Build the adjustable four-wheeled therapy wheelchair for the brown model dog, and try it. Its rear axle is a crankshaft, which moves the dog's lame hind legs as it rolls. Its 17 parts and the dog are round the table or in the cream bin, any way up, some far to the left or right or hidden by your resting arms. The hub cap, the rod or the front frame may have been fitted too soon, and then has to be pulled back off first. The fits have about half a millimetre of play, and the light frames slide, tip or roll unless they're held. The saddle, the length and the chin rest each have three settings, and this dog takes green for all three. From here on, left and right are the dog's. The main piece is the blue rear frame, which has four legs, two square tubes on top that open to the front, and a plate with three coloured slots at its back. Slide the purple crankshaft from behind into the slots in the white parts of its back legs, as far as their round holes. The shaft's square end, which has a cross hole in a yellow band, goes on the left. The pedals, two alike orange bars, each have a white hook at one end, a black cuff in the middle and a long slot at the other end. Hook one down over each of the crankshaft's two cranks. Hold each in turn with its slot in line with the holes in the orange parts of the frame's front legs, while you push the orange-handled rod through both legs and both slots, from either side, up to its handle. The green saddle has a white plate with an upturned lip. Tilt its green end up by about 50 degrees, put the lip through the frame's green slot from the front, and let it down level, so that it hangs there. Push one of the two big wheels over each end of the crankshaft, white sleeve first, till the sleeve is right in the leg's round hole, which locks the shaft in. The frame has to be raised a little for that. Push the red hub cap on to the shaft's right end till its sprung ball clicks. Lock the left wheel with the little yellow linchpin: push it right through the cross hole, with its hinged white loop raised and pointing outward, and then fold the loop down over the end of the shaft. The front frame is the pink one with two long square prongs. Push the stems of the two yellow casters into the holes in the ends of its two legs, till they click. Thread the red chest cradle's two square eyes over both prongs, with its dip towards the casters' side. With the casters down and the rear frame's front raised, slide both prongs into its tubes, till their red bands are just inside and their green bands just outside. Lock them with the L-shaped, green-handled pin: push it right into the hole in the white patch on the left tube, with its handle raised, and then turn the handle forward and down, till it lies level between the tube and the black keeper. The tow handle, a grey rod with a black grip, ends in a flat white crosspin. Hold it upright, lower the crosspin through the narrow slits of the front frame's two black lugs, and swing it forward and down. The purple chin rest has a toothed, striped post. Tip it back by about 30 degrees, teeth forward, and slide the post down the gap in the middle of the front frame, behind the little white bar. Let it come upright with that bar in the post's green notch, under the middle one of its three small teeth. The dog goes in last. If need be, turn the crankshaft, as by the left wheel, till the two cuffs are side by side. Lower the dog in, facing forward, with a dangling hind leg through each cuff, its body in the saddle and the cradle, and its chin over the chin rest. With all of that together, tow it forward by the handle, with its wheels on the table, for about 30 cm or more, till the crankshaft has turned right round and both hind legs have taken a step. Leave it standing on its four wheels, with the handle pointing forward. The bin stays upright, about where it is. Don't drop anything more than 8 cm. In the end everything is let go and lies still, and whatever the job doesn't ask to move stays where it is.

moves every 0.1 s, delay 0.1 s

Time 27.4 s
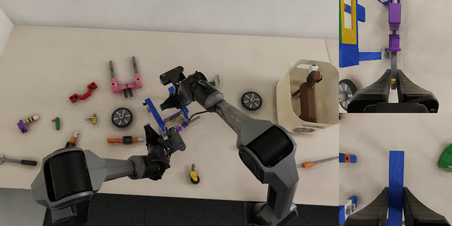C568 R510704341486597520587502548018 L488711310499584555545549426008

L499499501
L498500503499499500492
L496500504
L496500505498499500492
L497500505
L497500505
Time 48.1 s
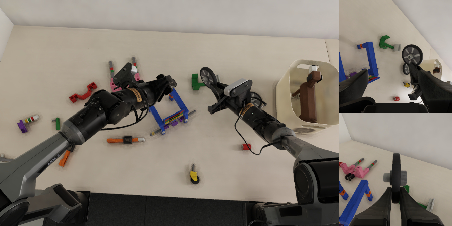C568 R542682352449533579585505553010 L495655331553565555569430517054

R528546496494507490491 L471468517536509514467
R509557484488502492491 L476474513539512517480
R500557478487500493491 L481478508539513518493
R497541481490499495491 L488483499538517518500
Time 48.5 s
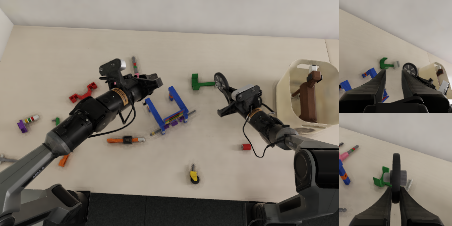C568 R549697348456545578587501549010 L487649336552548571579442482022

R497530485492500496491 L494487493537519519500
R499516492495500498491 L501497484534523519500
R500508496 L506505478531525520500
R501505498 L512522470525529520500
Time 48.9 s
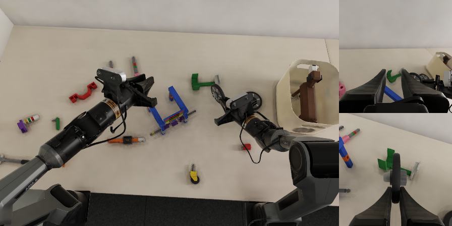C568 R548704345457550575587501549010 L485650333561532573579474445022

R501505498 L515534465521530519500
R501504498 L513548469510525516500
R501504498 L510558477503520515500
R501504498 L505565483496515513500
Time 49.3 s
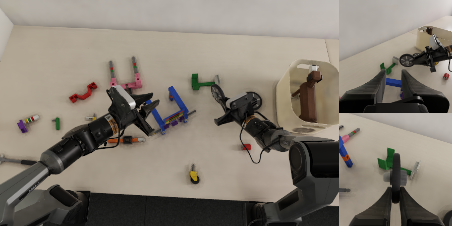C568 R548704345457551575587501549010 L489665323575535557561498421022

R500503498 L502567485493512512500
R500502499 L500557486492510509500
L500547488493508507500
L504530496496504504500
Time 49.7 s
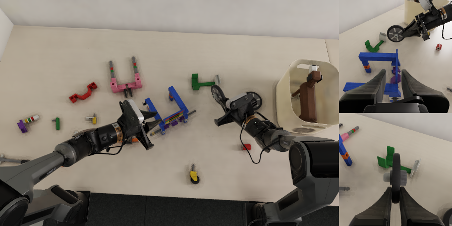C568 R548705344458552574587501549010 L489685318576549543550497414022

L508518502
L506508505
L504502505
L502498506
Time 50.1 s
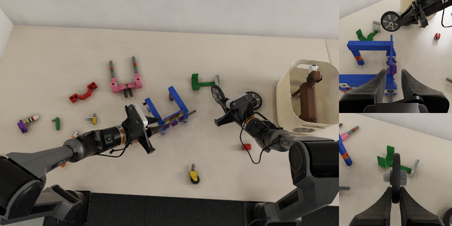C568 R548705344458552574587501549010 L490690317575552540549497413022

L501497505
L501497505
L501496505
L501497505
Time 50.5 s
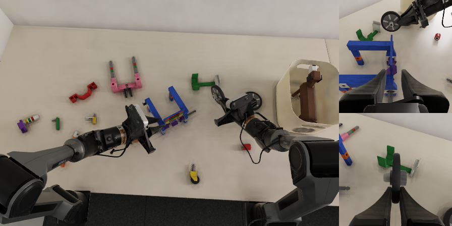C568 R548705344458552574587501549010 L491690317576552540549496413022

L501497504
L500499502
hold
hold
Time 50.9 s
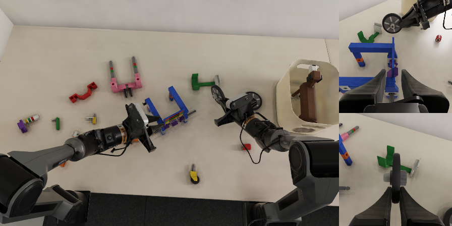C568 R548705344458552574587501549010 L491689318576551541549497413022

hold
L505502503500501499500
L511504507
L515507510
L517508511500500499500
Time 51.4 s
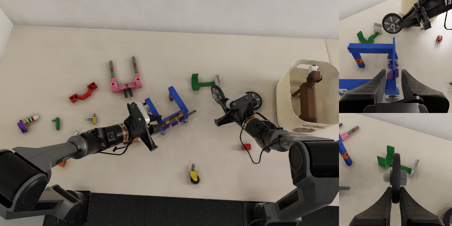C568 R548705344458552574587501549010 L493691320576551541549496413022

L515507508
L512505506
L507502503
L504501501
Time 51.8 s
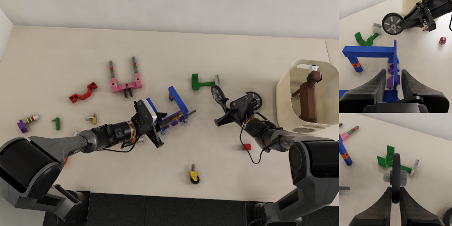C568 R548705344458552574587501549010 L497693323576550541550496413022

L502500499
L502499499
L501499499
hold
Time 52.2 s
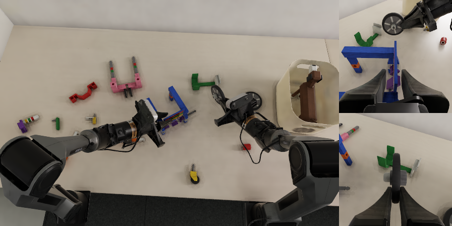C568 R548705344458552574587501549010 L498693323576550541549496413022

L501499499500500499478
L501499499500500499478
L500500499500500500491
hold
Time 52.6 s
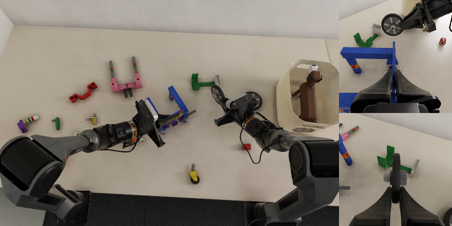C568 R548705344458552574587501549010 L498693322576550541549496413004

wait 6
L500497499
L500494499
L501491499
L501489499501500501496
L502490499
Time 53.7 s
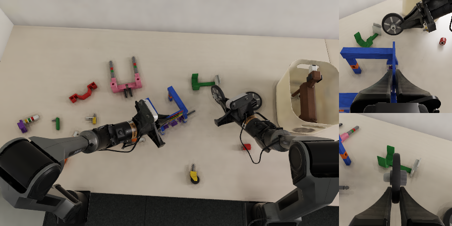C568 R548705344458552574587501549010 L497692322575551541550495414004

L502491501
L503492502
L503492502
L503491502
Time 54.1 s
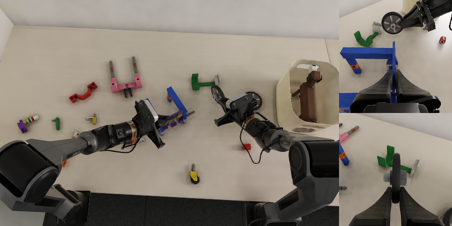C568 R548705344458552574587501549010 L497692321575552541550496414004

L503492502
L503493502
L502495501
L501497501
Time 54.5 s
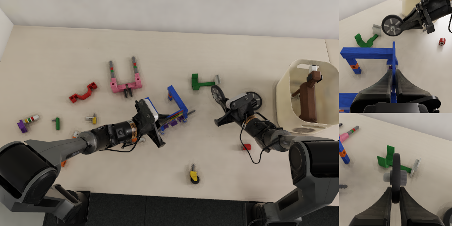C568 R548705344458552574587501549010 L498691322575551541550497413004

hold
hold
hold
R495504498
R490509496
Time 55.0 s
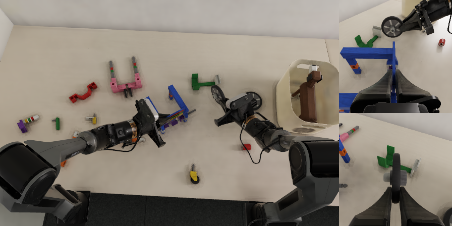C568 R548705344458552574587501549010 L498690322576551541549497413004

R483517492
R479521491
R478515490503501501491
R479507490504501500491
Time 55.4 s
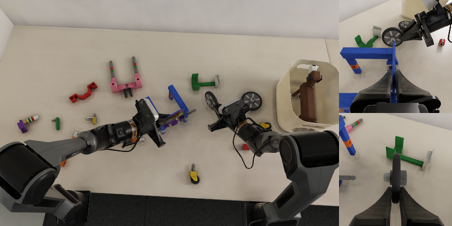C568 R541713340457554572587502550010 L498690322576551541549497413004

R484499493504501500491
R488498495
R494498498
R498498500
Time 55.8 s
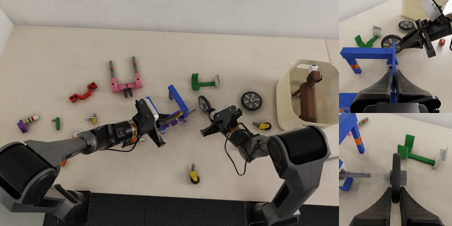C568 R537713338458553574587501549010 L498690322576551541549497413004

R500497501
R500497501
R500498501
R500498501
R500497501
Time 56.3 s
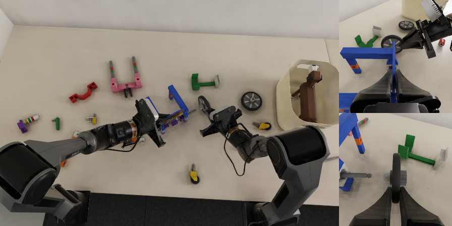C568 R537713338458552574587501549010 L498690322576551541549497413004

R500498501
hold
hold
hold
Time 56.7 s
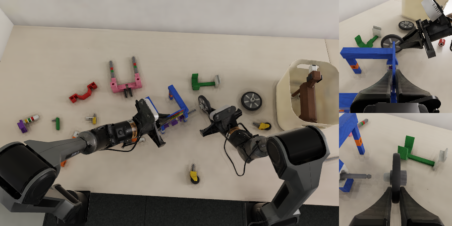C568 R537713338458552574587500549010 L498690322576551541549497413004

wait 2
R497500499500500501491
R495500497
R493499496500499502491
R493500495500499503491
R495500497
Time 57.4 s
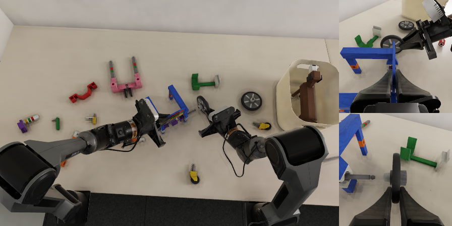C568 R535712337457551574587501550010 L498690322576551541549497413004

R495500497
R495500497
R497501498
hold
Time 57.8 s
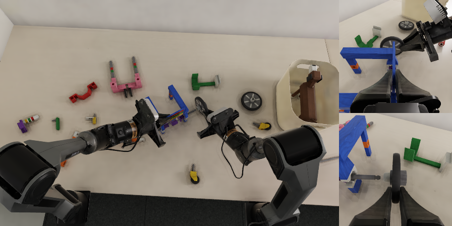C568 R533712336456550574586501551010 L498690322576551541549497413004

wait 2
R499500499
R497501498
R496501498500500502491
R496501497
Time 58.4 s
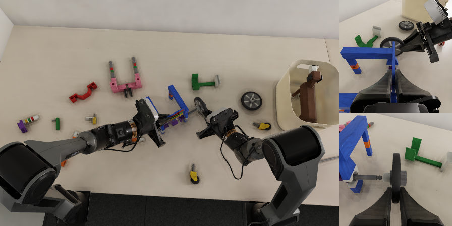C568 R533712336455550574586502550010 L498690322576551541549497413004

R496500497
R496500497
R495500497
R494500497499501500491
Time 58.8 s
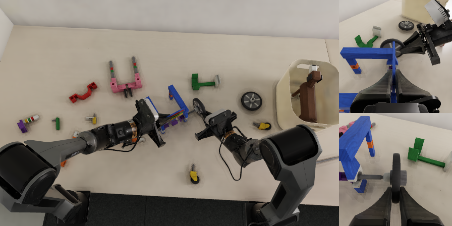C568 R531712335455549574586503550010 L498690322576551541549497413004

R493500496
R493500496
R494499496
R494499495
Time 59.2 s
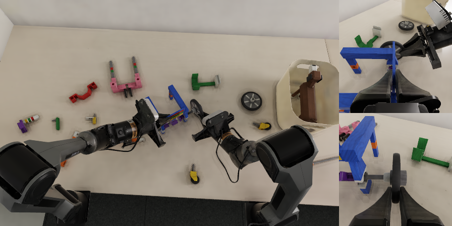C568 R528712334455549575587504550010 L498690322576551541549497413004

R494499495
R494499495
R493499495
R493499495
